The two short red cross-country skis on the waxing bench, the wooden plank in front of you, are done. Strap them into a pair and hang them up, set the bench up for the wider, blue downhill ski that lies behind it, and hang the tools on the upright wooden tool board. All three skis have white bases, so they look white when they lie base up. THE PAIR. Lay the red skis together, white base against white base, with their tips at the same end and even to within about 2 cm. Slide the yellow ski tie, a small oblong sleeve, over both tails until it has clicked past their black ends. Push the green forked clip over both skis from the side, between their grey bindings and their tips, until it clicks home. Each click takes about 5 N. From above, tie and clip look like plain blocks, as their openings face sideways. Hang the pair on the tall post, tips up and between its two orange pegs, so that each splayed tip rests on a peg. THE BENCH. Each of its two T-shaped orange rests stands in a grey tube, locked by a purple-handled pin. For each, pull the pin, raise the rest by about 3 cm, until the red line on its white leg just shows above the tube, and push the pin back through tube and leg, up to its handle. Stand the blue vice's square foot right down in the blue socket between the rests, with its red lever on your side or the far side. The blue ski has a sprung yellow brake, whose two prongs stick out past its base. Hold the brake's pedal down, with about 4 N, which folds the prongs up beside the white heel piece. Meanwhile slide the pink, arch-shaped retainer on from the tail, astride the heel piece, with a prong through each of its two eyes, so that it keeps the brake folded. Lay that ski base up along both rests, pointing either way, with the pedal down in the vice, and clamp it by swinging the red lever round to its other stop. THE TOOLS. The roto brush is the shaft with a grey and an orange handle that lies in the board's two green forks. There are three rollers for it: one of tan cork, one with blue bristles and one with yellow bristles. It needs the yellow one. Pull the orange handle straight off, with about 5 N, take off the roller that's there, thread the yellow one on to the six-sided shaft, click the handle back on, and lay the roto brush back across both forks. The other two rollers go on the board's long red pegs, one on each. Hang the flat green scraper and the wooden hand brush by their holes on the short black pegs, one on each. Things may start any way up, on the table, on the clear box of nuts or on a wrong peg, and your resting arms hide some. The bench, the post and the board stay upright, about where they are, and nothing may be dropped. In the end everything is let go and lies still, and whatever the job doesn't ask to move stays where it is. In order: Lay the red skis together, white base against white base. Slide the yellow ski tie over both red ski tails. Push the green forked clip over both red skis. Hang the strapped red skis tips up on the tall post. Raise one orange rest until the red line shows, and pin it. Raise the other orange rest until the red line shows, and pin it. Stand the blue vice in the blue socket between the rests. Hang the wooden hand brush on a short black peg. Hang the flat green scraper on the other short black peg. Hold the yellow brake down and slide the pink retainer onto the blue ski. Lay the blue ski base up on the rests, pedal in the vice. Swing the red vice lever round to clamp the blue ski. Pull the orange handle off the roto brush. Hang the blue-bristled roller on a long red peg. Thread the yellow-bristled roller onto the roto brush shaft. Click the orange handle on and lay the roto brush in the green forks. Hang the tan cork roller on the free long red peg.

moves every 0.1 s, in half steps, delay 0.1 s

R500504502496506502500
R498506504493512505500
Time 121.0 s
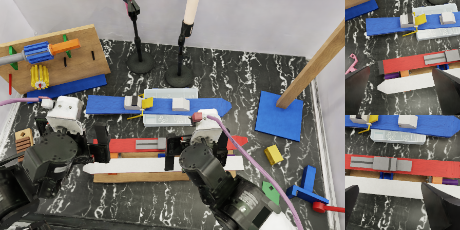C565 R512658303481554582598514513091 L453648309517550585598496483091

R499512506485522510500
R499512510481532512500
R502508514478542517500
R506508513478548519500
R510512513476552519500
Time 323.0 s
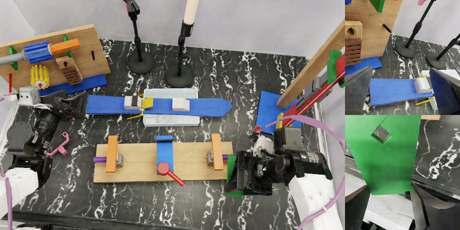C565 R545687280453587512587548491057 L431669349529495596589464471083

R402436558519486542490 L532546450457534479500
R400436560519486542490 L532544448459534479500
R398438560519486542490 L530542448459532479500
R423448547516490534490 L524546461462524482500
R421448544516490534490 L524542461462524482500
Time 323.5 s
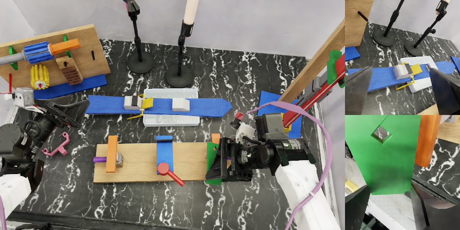C565 R530681288437577512577563500057 L436666342546497589578453458083

R415446544516488536490 L523540459461526480500
R399442548519484540490 L523534455461528478500
R389440547519482544490 L524524451461530478500
R389438545522482548490 L528522448461532476500
R390434543522482548490 L528520450461532476500
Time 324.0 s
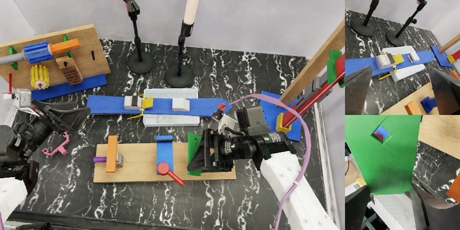C565 R517679294426566511567574506057 L439665335559498581566443450083

R390432539522482550490 L528516450461534476500
R389432535522480550490 L528514448461536474500
R399434530519480546490 L525512453463532476500
R400434524522478548490 L526504449463534474500
R400432520522476550490 L528496446465536474500
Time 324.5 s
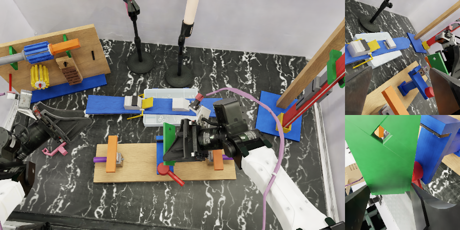C565 R499674300413548509549586515057 L444663327574497567548432445083

R415434514523478544490 L523498455467530478500
R416432506525474545490 L524496451467532476500
R416432502528472547490 L526494447464536472500
R434440500525476539490 L519504459467528478500
R435440494527474539490 L521504459465530476500
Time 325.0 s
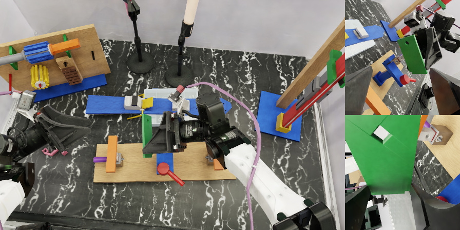C565 R484668304404528504528592526057 L449657317586491551527424441083

R443438491528474537490 L522502463465530478500
R449440492528474535490 L518502468465526478500
R456448487528476531490 L526500479468522482500
R466448488525480527490 L531498486470518485500
R473446489527482523490 L532500496470514487500
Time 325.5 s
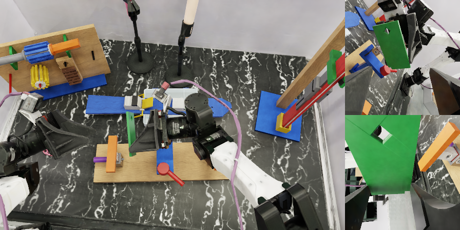C565 R476665304401513496511593535057 L453654310592485537510419442083

R477450489525484521490 L525504505469510490500
R480458488522486516490 L520510518469504492500
R485460492518488514490 L517510526471500491500
R487462491517490510490 L518510530473496493500
R489462493517492510490 L518508536473494493500
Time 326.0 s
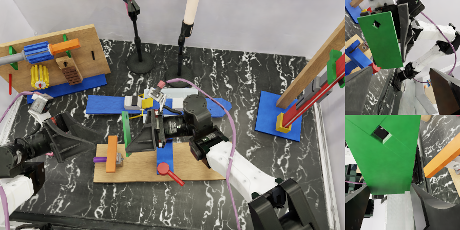C565 R474663304401507492504592539057 L458653306594483529503418443083

R489464493515492508490 L515506539473492495500
R489464493515492508490 L511508539473492495500
R489468493515492508490 L505508540475490497500
R493480495511496507490 L502506538477492497500
R498492496504498504490 L502506536477492497500
